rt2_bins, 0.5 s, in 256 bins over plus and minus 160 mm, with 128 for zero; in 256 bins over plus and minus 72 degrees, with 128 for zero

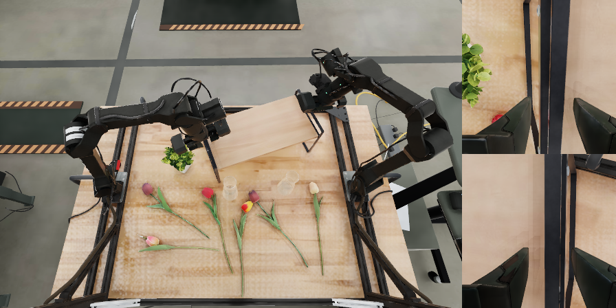R 256 -270 172, 10 35 -93, 31 -90 -30, 32. L 122 96 171, 11 -19 -98, 33 -92 22, 33. Camera -255 12 917, 41 0 -91, 0 -100 0

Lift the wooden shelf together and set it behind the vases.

0 123 112 169 128 128 128 113 124 137 170 127 128 128 113
